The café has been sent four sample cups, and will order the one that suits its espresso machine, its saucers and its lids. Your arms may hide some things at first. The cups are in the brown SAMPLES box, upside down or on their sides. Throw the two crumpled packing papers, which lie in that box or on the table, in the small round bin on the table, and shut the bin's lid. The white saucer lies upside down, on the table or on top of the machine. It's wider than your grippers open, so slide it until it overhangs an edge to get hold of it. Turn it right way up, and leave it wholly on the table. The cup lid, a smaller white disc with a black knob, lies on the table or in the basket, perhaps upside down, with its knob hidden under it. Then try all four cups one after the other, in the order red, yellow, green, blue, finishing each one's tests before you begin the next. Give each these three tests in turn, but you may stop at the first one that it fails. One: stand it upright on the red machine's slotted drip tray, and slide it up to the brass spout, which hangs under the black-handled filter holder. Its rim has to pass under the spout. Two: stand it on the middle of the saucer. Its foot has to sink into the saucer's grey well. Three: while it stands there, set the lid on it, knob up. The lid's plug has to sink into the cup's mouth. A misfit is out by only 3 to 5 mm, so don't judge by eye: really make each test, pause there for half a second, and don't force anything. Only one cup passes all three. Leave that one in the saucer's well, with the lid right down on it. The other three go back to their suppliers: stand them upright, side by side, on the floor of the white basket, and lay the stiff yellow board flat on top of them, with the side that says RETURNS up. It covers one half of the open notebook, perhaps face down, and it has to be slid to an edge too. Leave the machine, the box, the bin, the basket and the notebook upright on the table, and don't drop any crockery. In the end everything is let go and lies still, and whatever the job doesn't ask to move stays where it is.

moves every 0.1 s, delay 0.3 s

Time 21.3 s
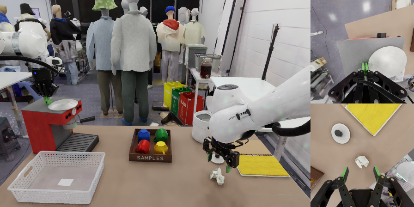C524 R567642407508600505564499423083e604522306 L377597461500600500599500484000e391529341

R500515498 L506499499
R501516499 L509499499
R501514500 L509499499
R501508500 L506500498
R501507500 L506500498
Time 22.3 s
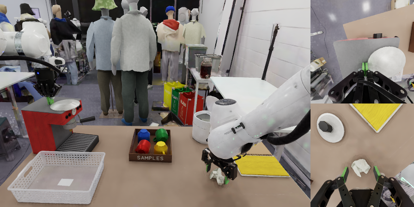C524 R567654405508600506564499423083e601522312 L380597461500600500599500484000e392529341

R501506500 L505499498
R501503500500500501460 L504500499
R501500500500500501460 L502500499
R501499500500500501460
R500499499500500500460
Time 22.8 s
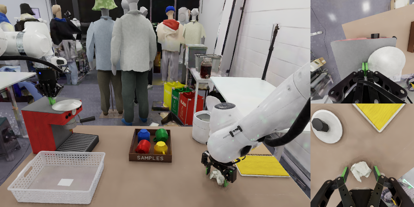C524 R567657405508600506564499423083e599522315 L382597460500600500599500484000e392529340

R500500499500500500460
R501500499500500500460
R500500499500500500460
R500499500500500500460
hold
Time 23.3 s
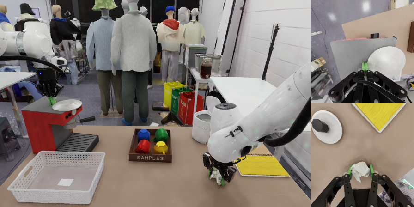C524 R568657405507600506564500423056e599522315 L382597460500600500599500484000e392529340

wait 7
R500490501 L499486501499500501540
R500479503 L498471501499500501540
R500470509501500499490 L506465499495500507540
R501470514 L514473497490500513532
R501474522502500497490 L522483500489500517524
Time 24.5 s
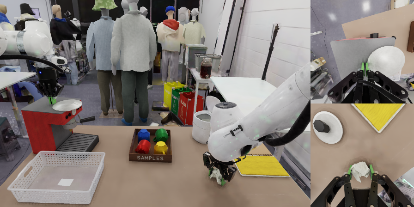C524 R568656405507600506564500423056e599522314 L383596460500600500599500484003e392529340

R501475526502501496490 L519485502491500516516
R500484519501501497490 L508487499494499510507
R500489521501501497490 L510489497495499510500
R501489527503501496490 L514492498495500513500
R500489526503501496490 L516494499496501512500
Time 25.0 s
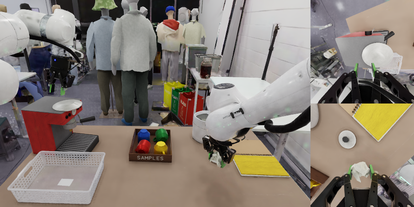C524 R568640415510599509563500423056e601522311 L391583458477596486596520482044e398534351

R500489525502501496490 L517494500496501511500
R501488528502501497490 L512493498496500512500
R502489526502501497490 L513494498497500512500
R500490525502501496490 L519497499498501513500
R500489528503501496490 L514497498499501514500
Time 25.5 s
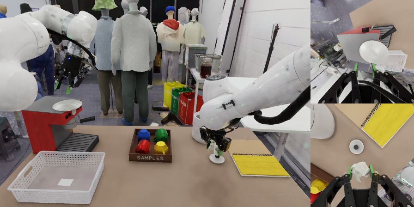C524 R568634427515598512562500422056e597522317 L397580457459589479590537479044e405540358

R500488526503501497490 L513497498499501511500
R501490526502501497490 L518499498500501512500
R500488528503501496490 L514497498500501514500
R501489525502502496490 L514498498500502512500
R500489526502501496490 L519499497501502512500
